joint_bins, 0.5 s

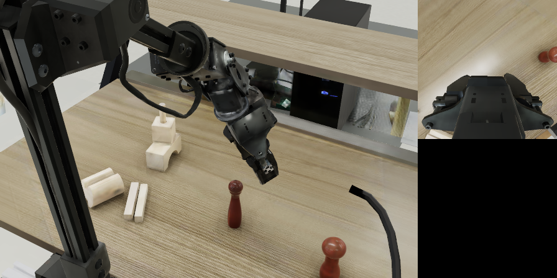R joints 3 -9 42 -22 39 57, 277 -24 103, 34 -23 -91, -63 -78 -3, 42. Camera -230 -240 502, 73 41 -56, 49 -87 0

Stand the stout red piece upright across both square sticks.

57 141 112 196 157 22 216
